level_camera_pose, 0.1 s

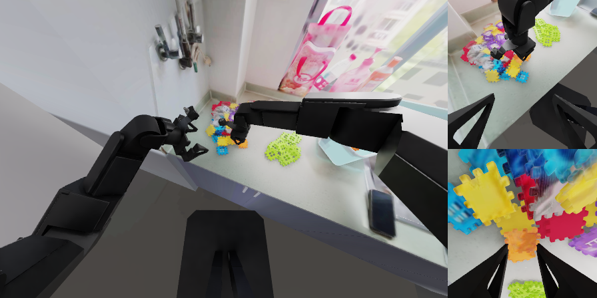R 81 512 356, 2 100 0, 39 -1 92, 47. L -83 369 253, 63 70 33, 46 1 -89, 99. Base. Camera 531, 1 86 51, 100 -1 0
R520628339502600500539499592047 L479592313563570533546501411099 B500500500

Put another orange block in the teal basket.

R520628339502600500539499592041
